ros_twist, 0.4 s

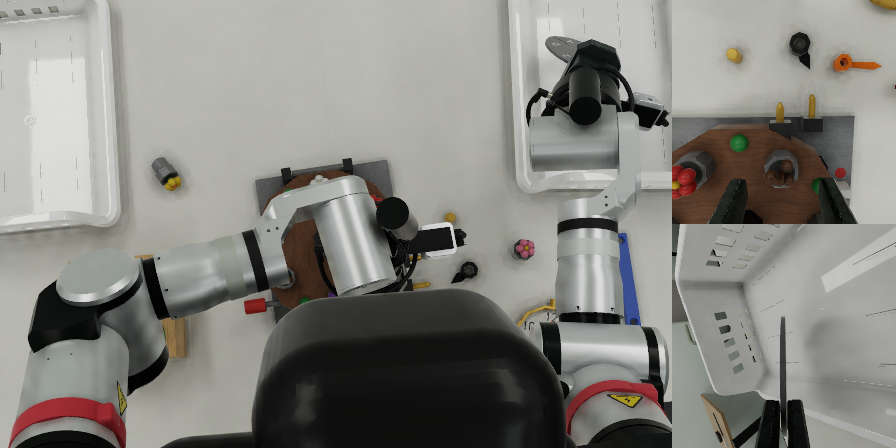R 531 -369 127, 63 -30 -72, -64 32 -70, 4. L 281 -64 114, 1 -21 -98, -100 -9 1, 49. Camera 134 10 1181, 18 -1 -98, -7 -100 0

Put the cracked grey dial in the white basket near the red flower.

right_twist: {linear: {x: 0.022, y: -0.030, z: -0.082}, angular: {x: 0.00, y: 0.07, z: -0.08}}
right_gripper: {position: 0.000}
left_twist: {linear: {x: -0.001, y: 0.002, z: 0.001}, angular: {x: 0.00, y: 0.00, z: 0.00}}
left_gripper: {position: 0.050}
